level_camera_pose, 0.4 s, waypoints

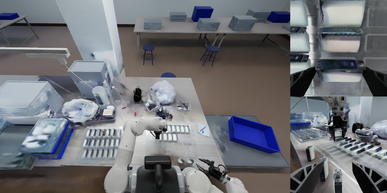R 449 1077 190, -78 16 61, 62 3 79, 50. L 121 1145 454, 0 100 0, -4 0 -100, 74. Camera 1202, 0 76 64, 100 0 0
R612769297422516561562503579050 L530786364500600500496500400074

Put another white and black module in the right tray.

L530788364500600500496500400060
